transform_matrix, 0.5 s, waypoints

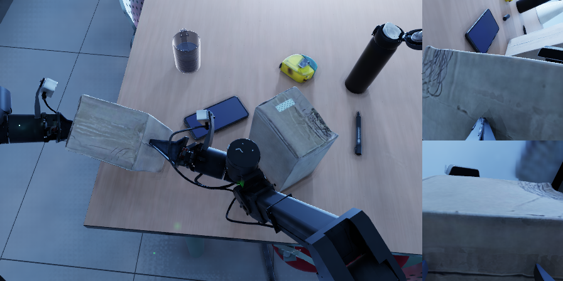R 387 150 143, 20 98 0, 38 -8 -92, 84. L 403 316 150, 40 -82 -41, -28 -53 80, 0. Camera 100 9 758, 46 6 -89, 15 -99 1
right matrix: 0.903 0.382 0.197 0.387 -0.181 -0.078 0.980 0.150 0.390 -0.921 -0.001 0.143; gripper: 0.084
left matrix: 0.875 -0.276 0.398 0.403 0.205 -0.534 -0.820 0.316 0.440 0.799 -0.411 0.150; gripper: 0.000

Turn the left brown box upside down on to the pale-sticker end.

right matrix: 0.989 0.012 0.150 0.381 -0.151 0.019 0.988 0.159 0.009 -1.000 0.020 0.131
left matrix: 0.879 -0.292 0.378 0.408 0.213 -0.468 -0.858 0.299 0.427 0.834 -0.349 0.139
